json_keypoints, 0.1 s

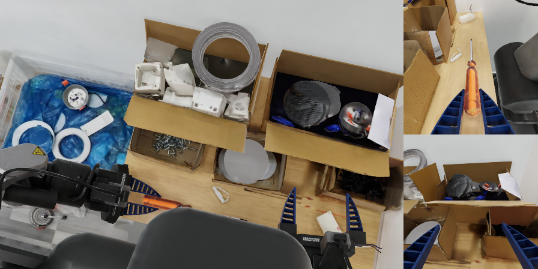R 243 -217 145, 96 13 -26, 12 -99 -5, 102. L 164 115 52, 3 -88 -48, -100 -3 -1, 23. Camera 120 -5 1146, 19 4 -98, 23 -97 0
{"right": {"points": [128.4, -233.0, 176.0, 235.9, -156.8, 147.9, 250.8, -278.0, 142.3]}, "left": {"points": [160.9, 219.9, 109.5, 142.7, 113.9, 52.0, 186.2, 115.2, 52.3]}}

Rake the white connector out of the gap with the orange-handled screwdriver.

{"left": {"points": [160.9, 221.9, 101.0, 155.3, 114.7, 46.3, 175.2, 115.5, 46.4]}}
